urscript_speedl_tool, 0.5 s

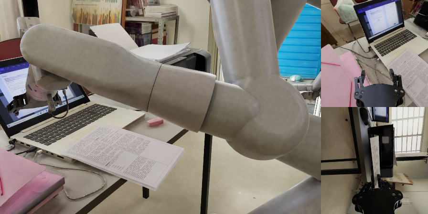R 379 379 1168, -93 11 36, -10 -99 5, 9. L -283 247 645, -45 57 69, 85 2 53, 71. Camera 443, 0 36 93, 100 0 0

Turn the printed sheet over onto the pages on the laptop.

speedl(in_tool([0.082, 0.150, -0.030, 0.12, 0.64, 0.54]), a=5) # right
rq_move(255) # right
speedl(in_tool([0.057, 0.137, -0.011, -0.57, 0.01, 0.40]), a=5) # left
rq_move(0) # left
